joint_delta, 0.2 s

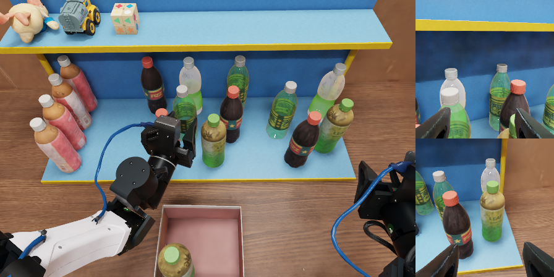R joints -34 35 34 -18 -27 -8, 263 -334 280, 95 -10 -28, -10 -99 0, 51. L joints -33 92 36 62 -11 1, 401 31 260, 92 -37 10, -37 -93 1, 51. Camera 24 -21 741, 56 0 -83, -2 -100 -1

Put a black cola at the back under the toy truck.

R500500500500500500501 L578480395571568498501
